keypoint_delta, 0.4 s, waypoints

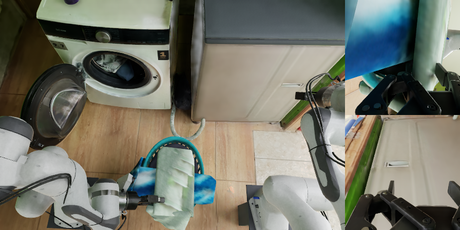R 521 882 474, 2 86 52, -100 -1 6, 88. L -61 1183 121, 86 51 5, 51 -86 3, 45. Camera 1693, 0 91 41, 100 0 0

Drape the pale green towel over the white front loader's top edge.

L499477500479534499525459502
